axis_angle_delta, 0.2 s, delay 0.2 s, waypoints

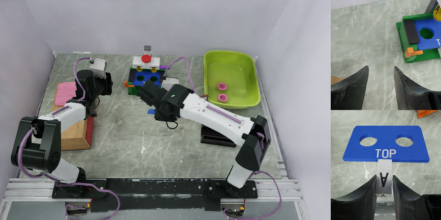R 241 -26 195, 54 -1 -84, -8 -100 -4, 22. L 438 230 148, 91 -20 -36, -21 -98 0, 41. Camera -178 0 946, 51 -3 -86, -1 -100 4

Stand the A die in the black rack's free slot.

right position: -2.0 -6.0 2.0; rotation: -0.10 0.98 -0.19 9.8; gripper: 0.0
left position: 0.1 0.0 0.0; rotation: 0.28 0.59 0.75 0.7; gripper: 4.0
